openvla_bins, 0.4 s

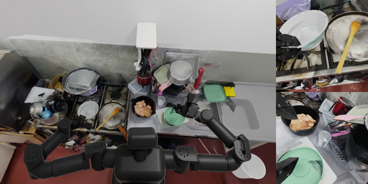R 264 131 1249, -40 2 92, 80 49 34, 100. L -458 224 1333, 2 1 100, -26 97 0, 4. Camera 1321, 1 -54 -84

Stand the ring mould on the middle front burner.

128 128 128 128 128 128 236 99 136 148 127 125 123 0
